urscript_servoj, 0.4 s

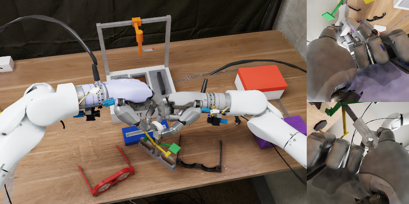R joints -33 -40 -37 -83 30 36 50, 414 1 261, -59 75 -32, -79 -62 0, 33, tips -63 -140 231, -62 -185 232, -30 -142 132, -9 -144 128, 10 -152 121. L joints 25 53 33 -107 -3 -28 -42, 417 3 280, -33 -37 -87, 67 -74 6, 9, tips -50 164 211, -51 182 214, -25 158 120, -4 160 116, 15 165 107. Camera 37 98 885, 59 -13 -79, -22 -98 0
servoj([-0.5794, -0.6914, -0.6521, -1.4512, 0.5197, 0.6326, 0.8739]) # right
rq_move(167) # right
set_thumb([-0.063, -0.140, 0.231]) # right
set_index([-0.062, -0.185, 0.232]) # right
set_middle([-0.030, -0.142, 0.132]) # right
set_ring([-0.009, -0.144, 0.128]) # right
set_little([0.010, -0.152, 0.121]) # right
servoj([0.4359, 0.9196, 0.5745, -1.8656, -0.0506, -0.4964, -0.7294]) # left
rq_move(231) # left
set_thumb([-0.050, 0.164, 0.211]) # left
set_index([-0.051, 0.182, 0.214]) # left
set_middle([-0.025, 0.158, 0.120]) # left
set_ring([-0.004, 0.160, 0.116]) # left
set_little([0.015, 0.165, 0.107]) # left

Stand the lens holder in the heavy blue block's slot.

servoj([-0.5294, -0.7015, -0.6392, -1.3804, 0.5823, 0.6396, 0.9535]) # right
rq_move(117) # right
set_thumb([-0.067, -0.131, 0.232]) # right
set_index([-0.064, -0.190, 0.233]) # right
servoj([0.5954, 0.9669, 0.5053, -2.0750, 0.1059, -0.0685, -0.5014]) # left
rq_move(255) # left
